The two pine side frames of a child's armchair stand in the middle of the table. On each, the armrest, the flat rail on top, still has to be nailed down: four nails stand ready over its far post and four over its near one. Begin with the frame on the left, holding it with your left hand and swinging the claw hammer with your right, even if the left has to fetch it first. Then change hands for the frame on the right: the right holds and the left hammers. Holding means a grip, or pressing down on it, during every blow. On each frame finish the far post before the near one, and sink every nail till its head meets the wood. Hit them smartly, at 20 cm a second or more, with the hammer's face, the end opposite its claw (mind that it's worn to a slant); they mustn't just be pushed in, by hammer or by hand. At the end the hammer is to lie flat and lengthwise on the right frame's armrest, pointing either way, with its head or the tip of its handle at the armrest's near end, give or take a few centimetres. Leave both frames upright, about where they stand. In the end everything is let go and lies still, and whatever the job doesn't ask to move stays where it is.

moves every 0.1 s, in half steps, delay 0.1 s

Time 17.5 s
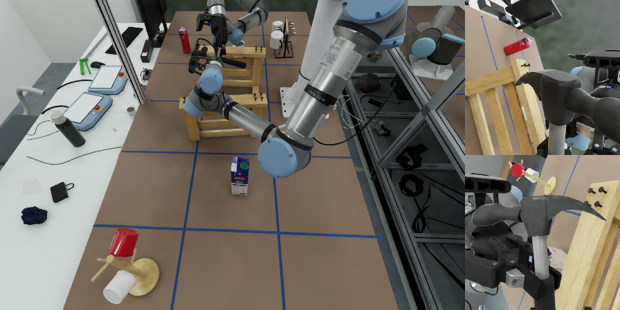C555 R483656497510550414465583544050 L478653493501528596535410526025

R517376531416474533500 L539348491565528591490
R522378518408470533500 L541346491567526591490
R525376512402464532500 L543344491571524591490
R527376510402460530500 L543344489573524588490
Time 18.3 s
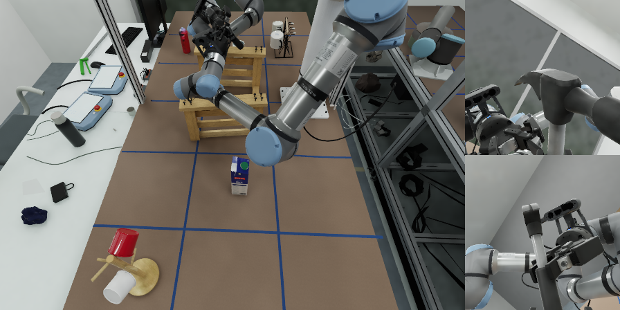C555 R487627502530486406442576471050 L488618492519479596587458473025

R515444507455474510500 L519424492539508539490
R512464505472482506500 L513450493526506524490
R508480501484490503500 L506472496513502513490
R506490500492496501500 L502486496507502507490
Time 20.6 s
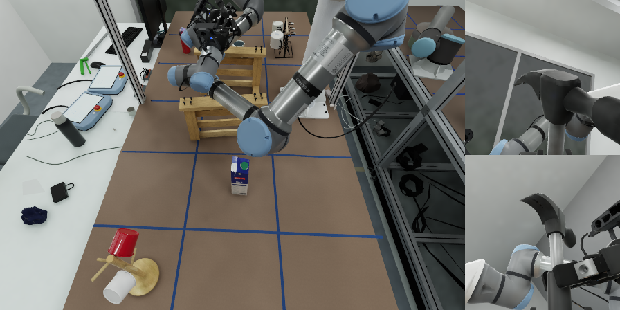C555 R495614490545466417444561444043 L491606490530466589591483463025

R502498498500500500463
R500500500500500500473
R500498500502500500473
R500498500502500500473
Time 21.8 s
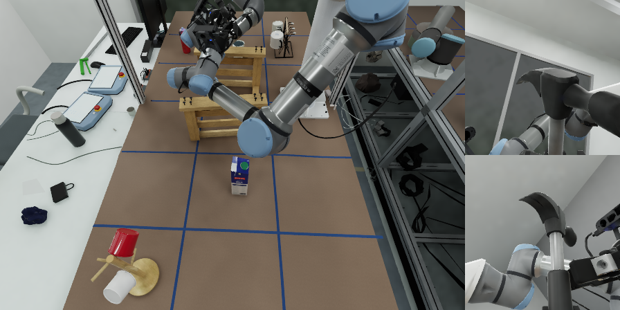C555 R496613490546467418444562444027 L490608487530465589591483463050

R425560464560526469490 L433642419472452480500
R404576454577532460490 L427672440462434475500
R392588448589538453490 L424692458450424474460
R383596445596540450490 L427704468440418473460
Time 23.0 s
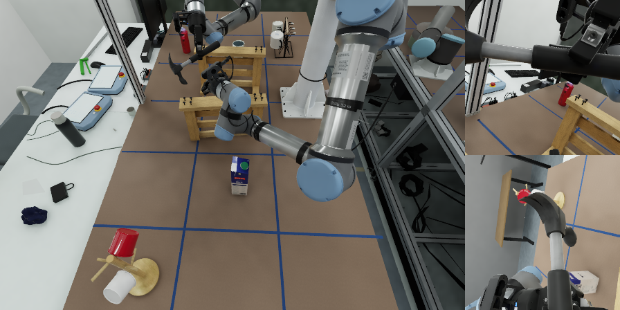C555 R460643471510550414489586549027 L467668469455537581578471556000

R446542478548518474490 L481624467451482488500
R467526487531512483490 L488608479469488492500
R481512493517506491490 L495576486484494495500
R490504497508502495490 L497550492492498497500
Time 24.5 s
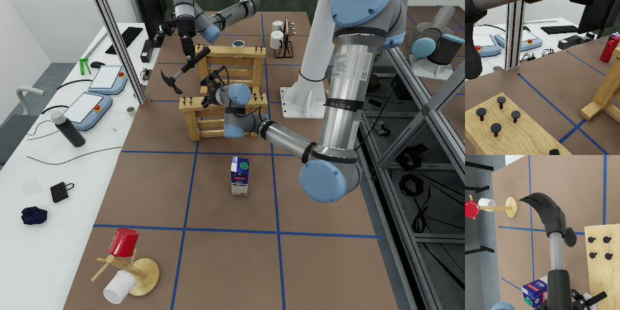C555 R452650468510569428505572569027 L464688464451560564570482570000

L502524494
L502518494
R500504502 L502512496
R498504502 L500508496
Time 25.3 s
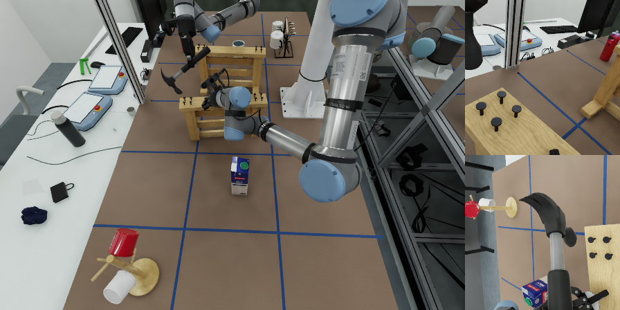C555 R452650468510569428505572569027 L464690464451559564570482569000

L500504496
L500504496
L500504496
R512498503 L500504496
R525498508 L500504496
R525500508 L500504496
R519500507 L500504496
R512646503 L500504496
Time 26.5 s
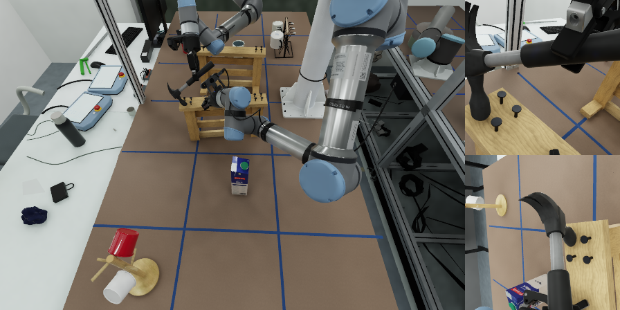C555 R455668468510569428505572569027 L464690464451559564570482569000

R501352564 L500504496
R497390562 L500506496
R498444550 L500504496
R499618532 L500504496
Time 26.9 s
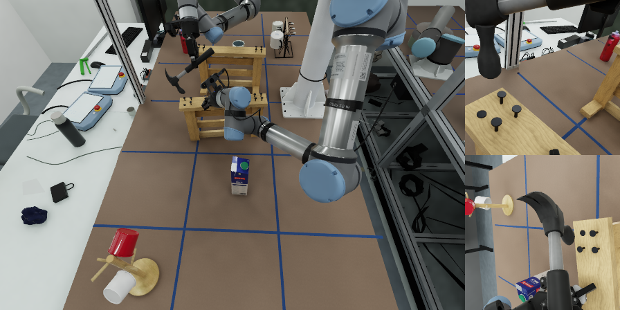C555 R455652473510569428505572569027 L464690464451559564570482569000

R497776518 L500504496
R499630508 L500504496
R502438504 L500504496
R535362507 L500504496
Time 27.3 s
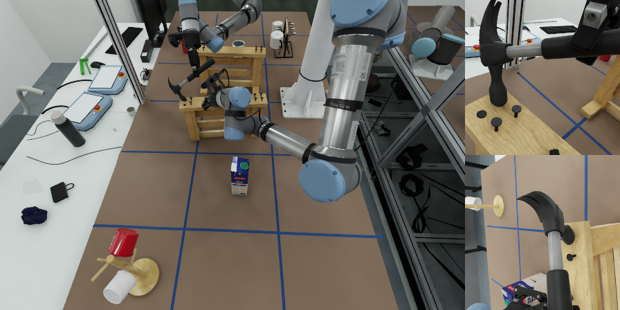C555 R454668476510569428505572569027 L464690464451559564570482569000

R563350509 L500504496
R559388507 L500504496
R549440506 L500504496
R529618506 L500504496
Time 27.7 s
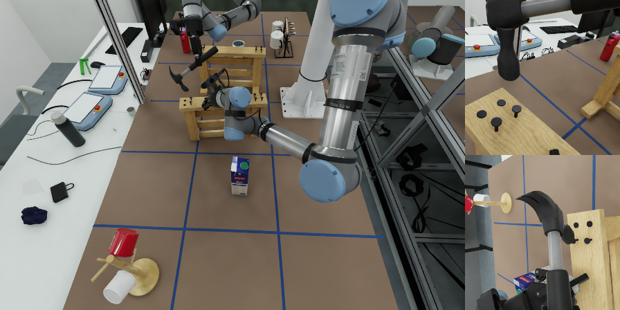C555 R460652476510569428505572569027 L464690464451559564570482569000

R514778503 L500504496
R508632501 L500504496
R506438502 L500504496
R508362473 L500506496
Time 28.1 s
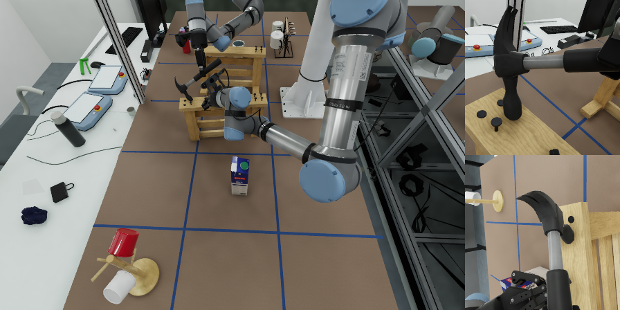C555 R462668476510569428505572569027 L464690464451559564570482569000

R510350445 L500504496
R507386443 L500504496
R506438453 L500504496
R502612472 L500504496
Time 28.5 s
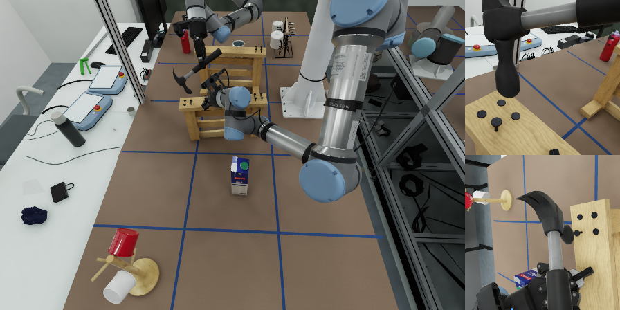C555 R463653472510569428506572570027 L464690464451559564570482569000

R501774484 L500504496
R501628490 L500504496
R502438498 L500504496
R502360506 L500504496
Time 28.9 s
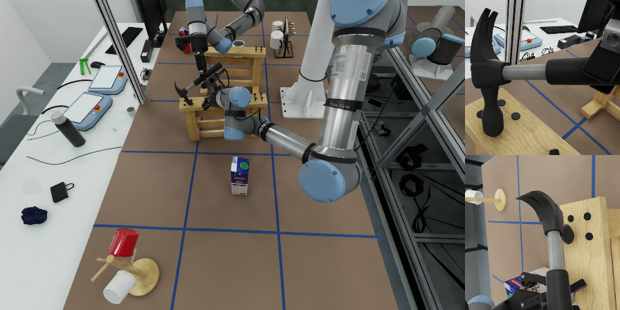C555 R463668469510569428505572569027 L464690464451559564570482569000

R499346510 L500504496
R496380506 L500504496
R498434506 L500504496
R498464502 L500504496
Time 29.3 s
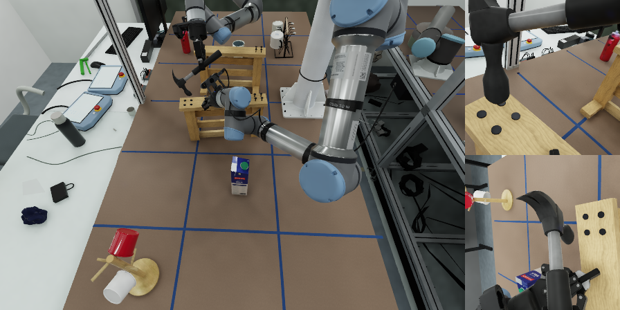C555 R463653470510569428506571570027 L464690464451559564570482569000

R498478500 L500506496
R498486500 L500504496
R498490498 L500504496
R498492498 L500504496
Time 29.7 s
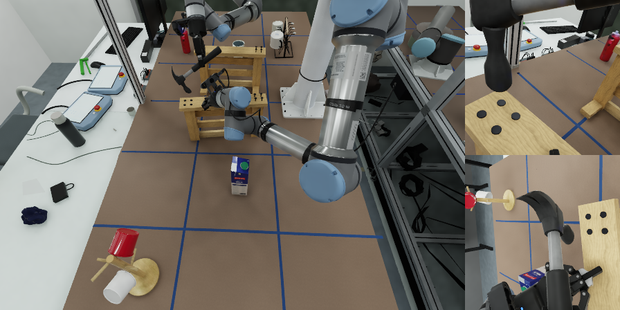C555 R463651470510569428506571570027 L464690464451559564570482569000

R500494498 L500504496
L500504496
L500504496
L500504496
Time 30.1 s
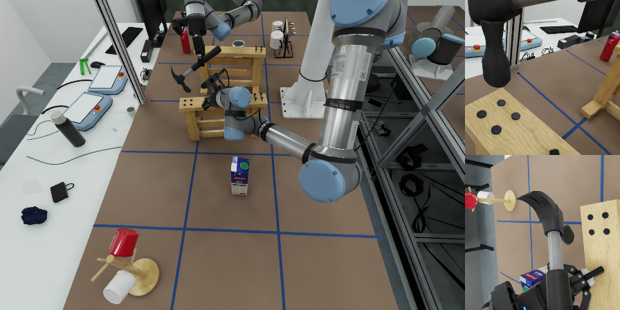C555 R463650470510569428505572569027 L464690464451559564570482569000

L500504496
L500506496
R534484519502496500490 L500504496
R567466537502492500490 L500504496
R613448561504486500490 L500504496
R649438578504480500490 L500504496
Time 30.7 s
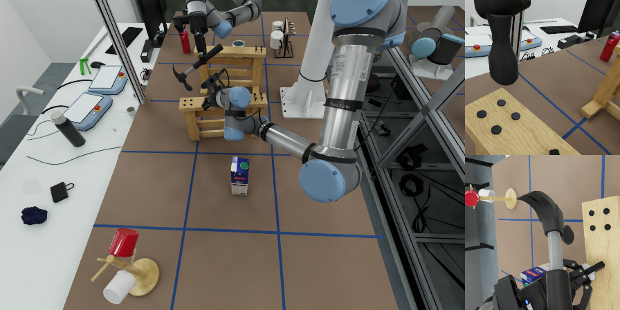C555 R466647471511569428504572570027 L464690464451559564570482569000

R679440584506474500490 L500504496
R701450584506468500490 L500504496
R714486565508458499490 L500504496
R720518547508450499490 L500504496
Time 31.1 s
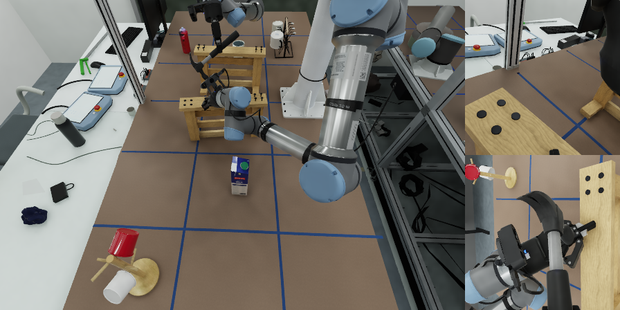C555 R485639480518570431497570571027 L464690464451559564570482569000

R704554512506444498490 L500504496
R685576483504440496490 L500504496
R658572463502442494490 L500504496
R637562451500444494490 L500504496
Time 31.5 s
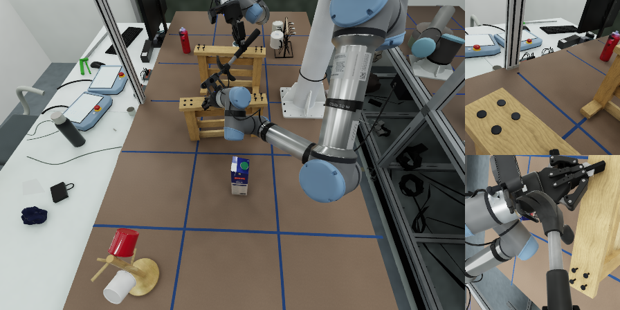C555 R510643483532572439482568571027 L464690464451559564570482569000

R597542460498458494490 L500504496
R564524469498472496490 L500504496
R537514483498484498490 L500504496
R519508490500492498490 L500504496
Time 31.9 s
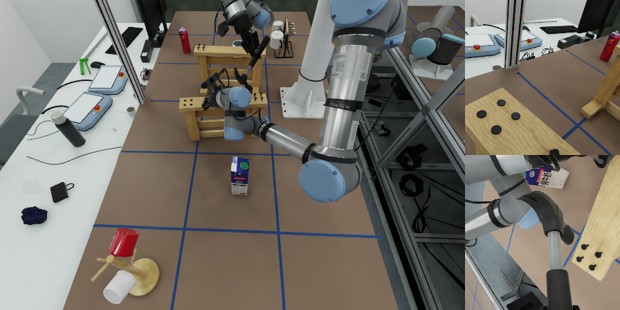C555 R522649478544571445471569566027 L464690464451559564570482569000

R512506495 L500504496
R508504497 L500506496
R506504498 L500504496
L500504496
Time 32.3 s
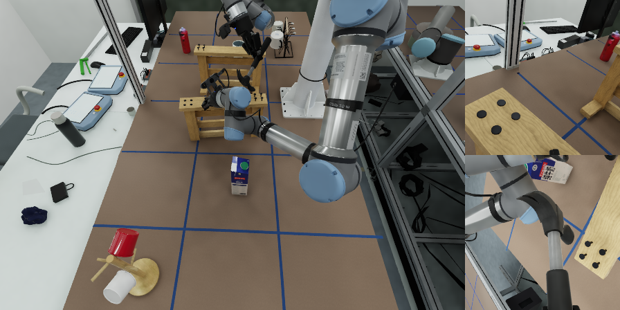C555 R524650477546571446469569565027 L464690464451559564570482569000

L500504496
L500504496
L500504496
L500504496
R517498517 L500504496
R535498533 L500504496
R535498533 L500504496
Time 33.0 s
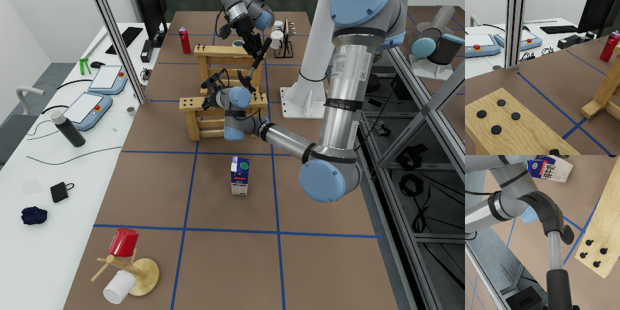C555 R525650478546571447469569565027 L464690464451559564570482569000

R528502528 L500504496
R518648519 L500504496
R509794511 L500504496
R504638506 L500506496
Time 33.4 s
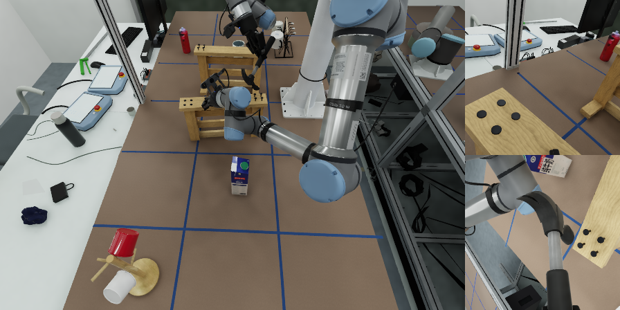C555 R529654481546571447469569565027 L464690464451559564570482569000

R500442504 L500504496
R499366536 L500504496
R495354565 L500504496
R495392559 L500504496
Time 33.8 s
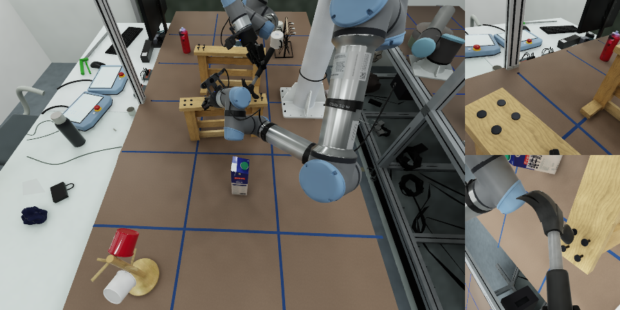C555 R529660482546571447470569566027 L464690464451559564570482569000

R496442546 L500504496
R494620529 L500504496
R493778515 L500504496
R494632506 L500504496
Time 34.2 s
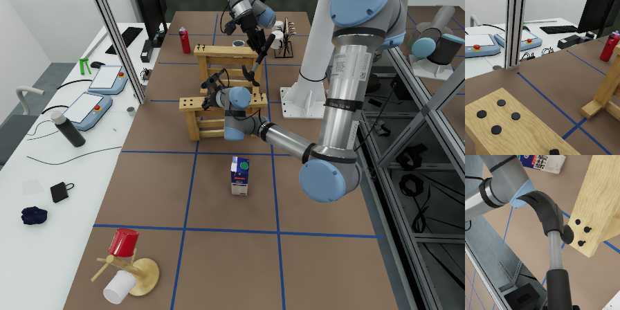C555 R529654488546571447469569565027 L464690464451559564570482569000

R498438504 L500504496
R532364477 L500504496
R562352451 L500504496
R562392449 L500504496
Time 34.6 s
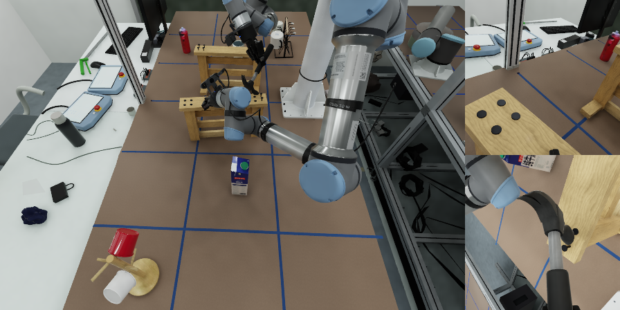C555 R530660488546571447470569566027 L464690464451559564570482569000

R549444458 L500504496
R530618474 L500506496
R513776485 L500504496
R505630492 L500504496
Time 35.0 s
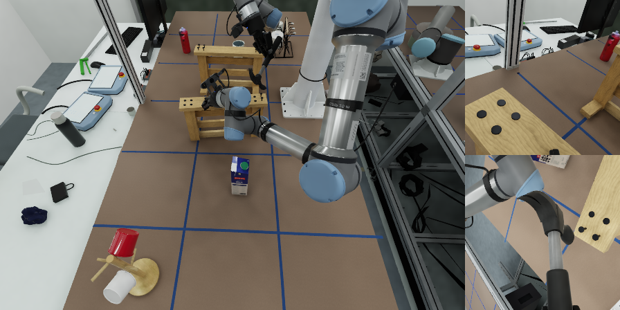C555 R537655483546571447469569565027 L464690464451559564570482569000

R500438498 L500504496
R499364532 L500504496
R495354563 L500504496
R495392559 L500504496
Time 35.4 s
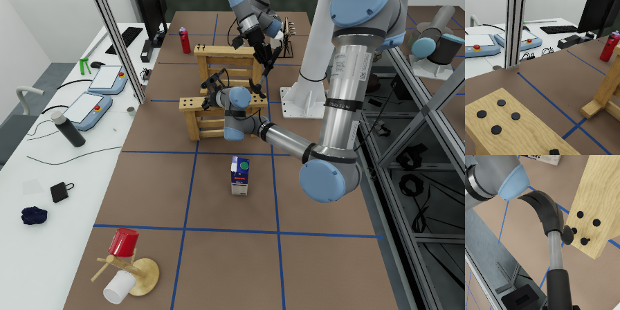C555 R537660483546571447470569566027 L464690464451559564570482569000

R496444546 L500506496
R494620529 L500506496
R493780515 L500504496
R494632504 L500504496
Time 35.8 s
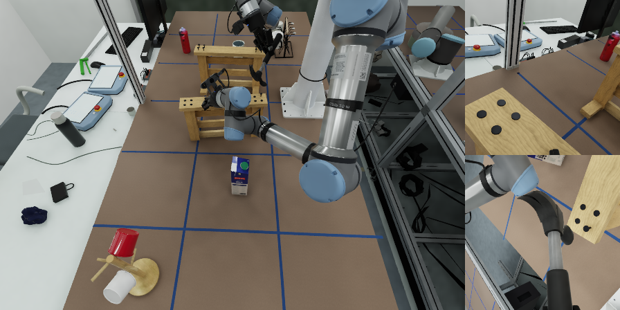C555 R537655489546571447469569565027 L464690464451559564570482569000

R500440502 L500504498
R523366510 L500504496
R544352521 L500504496
R543394515 L500504496
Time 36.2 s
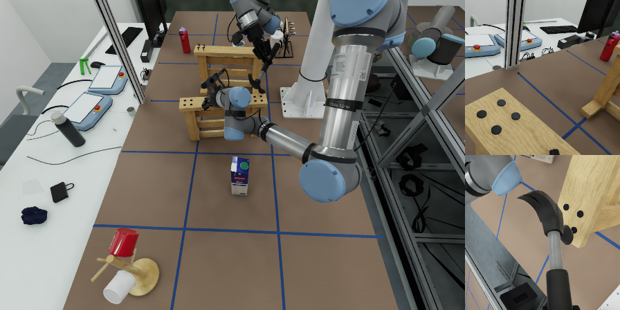C555 R537660490546571447470569566027 L464690464451559564570482569000

R535446511 L500504496
R520474502 L500504496
R510490497 L500506496
R504498494 L500504496
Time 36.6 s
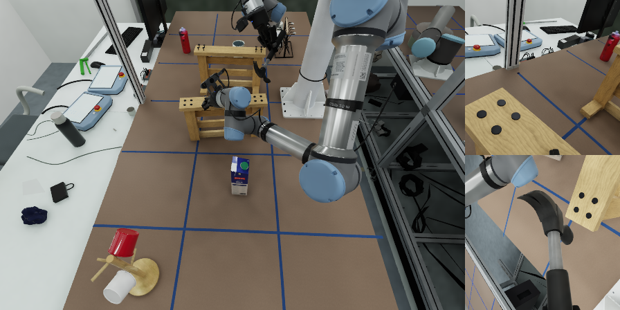C555 R542650493546571447469569565027 L464690464451559564570482569000

R501500492 L500504496
R499502492 L500504496
R499502492 L500504498
R498502494 L500504496
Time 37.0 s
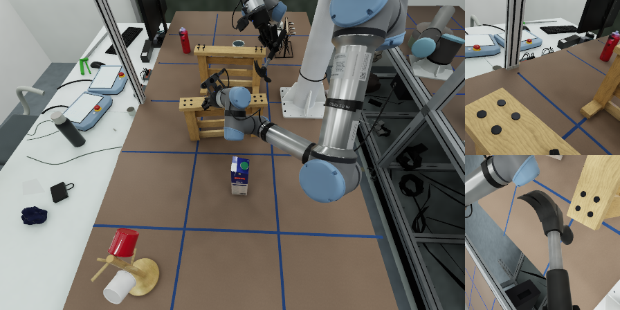C555 R543650493546571447469569565027 L464690464451559564570482569000

R498502496 L500504496
L500506496
L500504496
L500504496
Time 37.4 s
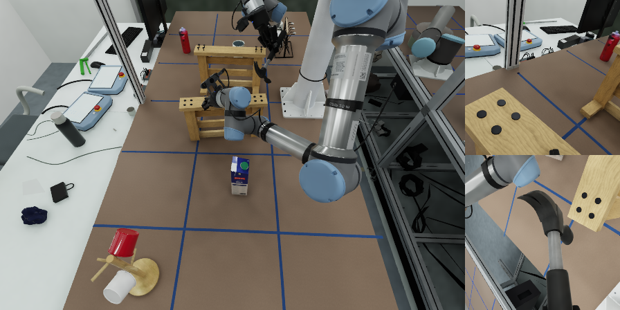C555 R542650492546571447469569565027 L464690464451559564570482569000

L500504496
R461496515498522504490 L506464496504498496500
R420492530496542506490 L514424495507496489500
R367488549495570510490 L509392531525494466540
R326484562493590513490 L504372570542492444540
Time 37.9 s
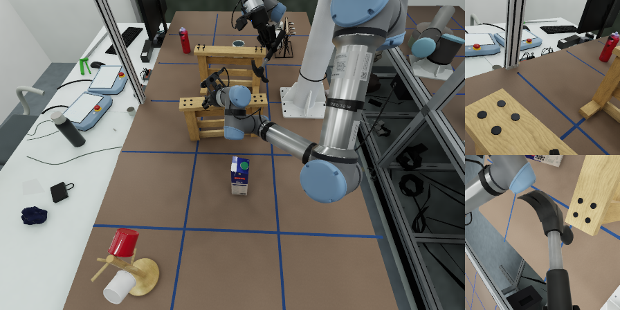C555 R539650493542571443473569567027 L464688464452559565569480569000

R299480570491604515490 L498362604550490424540
R283478578491612517490 L494354629555490409540
R278476580489616517490 L495346637550490398538
R274474584489616517490 L497336641543492390523
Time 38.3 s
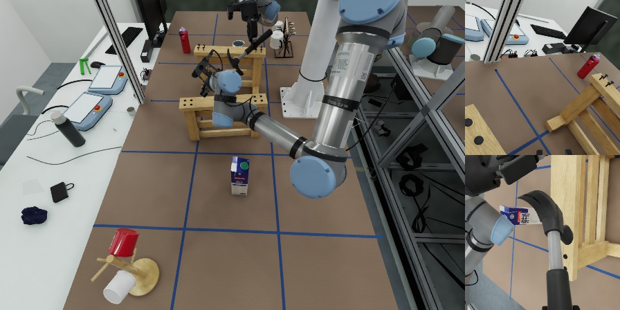C555 R516648500511571431497570572027 L464672475466557575557449565033

R284474582489610517490 L501326636531492385510
R296476579489606515490 L505316632519492382510
R321478571491592513490 L508322624505492387500
R345482563493580513490 L511330617494492394500
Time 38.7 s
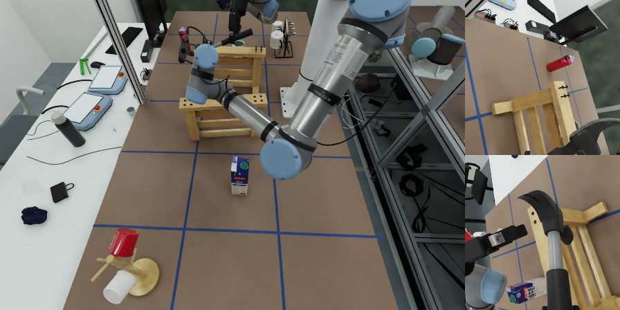C555 R491646509474568432524573564027 L464652492490555583523420556050

R391488547495556508490 L513388609490494423500
R428492532496536506490 L514444605490496447500
R460496521498520504490 L510478577494498470500
R479498512500510502490 L506498552497498484500
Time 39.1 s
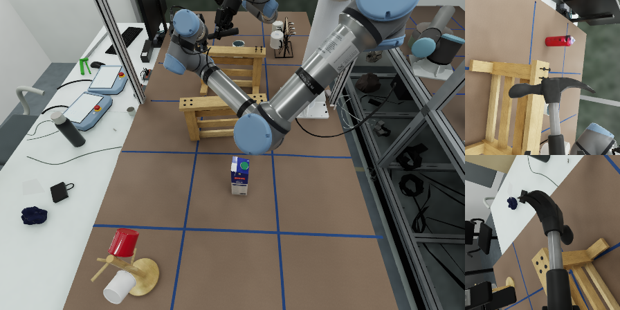C555 R476644515454565439537576554027 L466637506508557581493419558050

R489500509 L505502532499500492500
R493500507 L503502516
R494500504 L501500508
R496500502 L502500504
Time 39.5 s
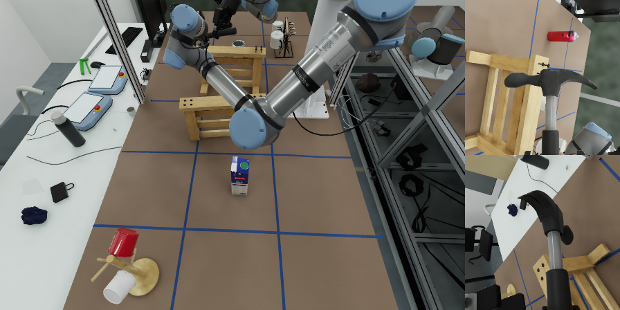C555 R474644516452565441538576552027 L466637510511558581488420559050

hold
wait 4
L502516522500502502500
L504534546500504502500
L507546562
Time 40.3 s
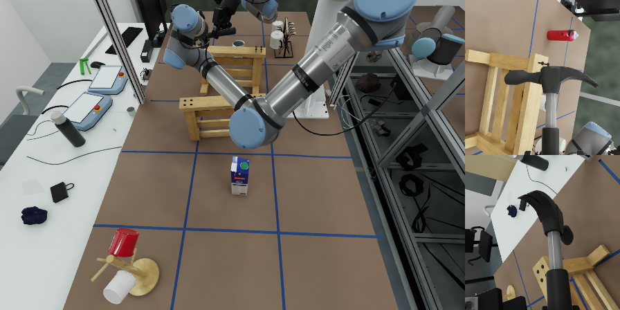C555 R474644516452565441538576553027 L467638511512557581488420559050

L508552570500506502500
L507546564
L506540554
L503528538
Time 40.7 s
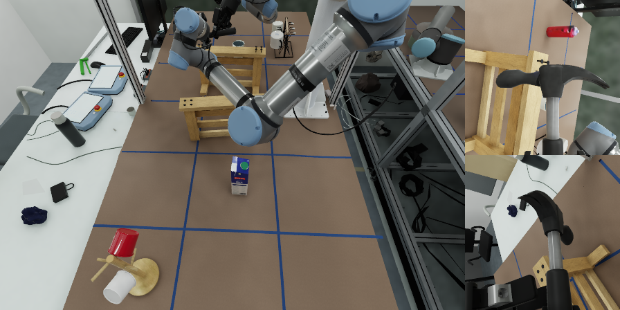C555 R474644516452565441538576553027 L468643519513557581490420559050

L502518526
L501512516500500500460
L501508510500500500460
L498504506500500500460
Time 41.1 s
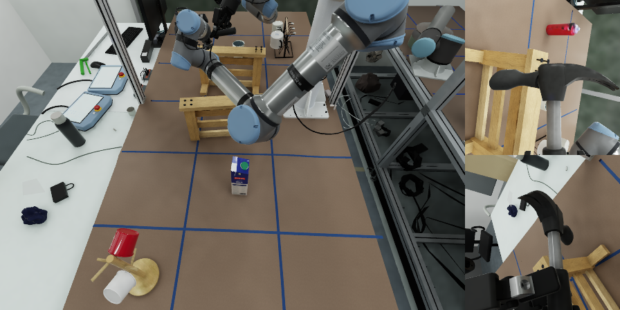C555 R474644516452565441538576553027 L468646523513557581491419559050

L498502502
L498502502500500500463
L498502498500500500475
L498504498500498500475
